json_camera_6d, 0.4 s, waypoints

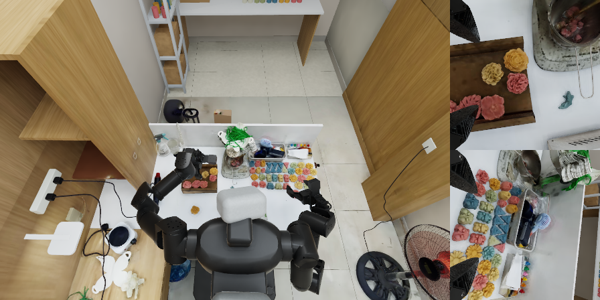R 391 182 1263, -21 -37 91, 96 -26 12, 92. L -136 127 1413, 19 43 88, -15 90 -41, 91. Camera 1395, -2 -53 -85
{"right": {"position": [0.391, 0.182, 1.263], "rotation": [-0.189, -0.894, -0.407, 0.959, -0.257, 0.119], "gripper": 0.092}, "left": {"position": [-0.136, 0.127, 1.413], "rotation": [0.971, 0.054, -0.233, -0.148, 0.900, -0.411], "gripper": 0.091}}

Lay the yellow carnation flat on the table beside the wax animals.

{"right": {"position": [0.391, 0.182, 1.263], "rotation": [-0.189, -0.894, -0.407, 0.959, -0.257, 0.119], "gripper": 0.092}, "left": {"position": [-0.126, 0.139, 1.451], "rotation": [0.897, 0.362, -0.253, -0.442, 0.763, -0.472], "gripper": 0.065}}
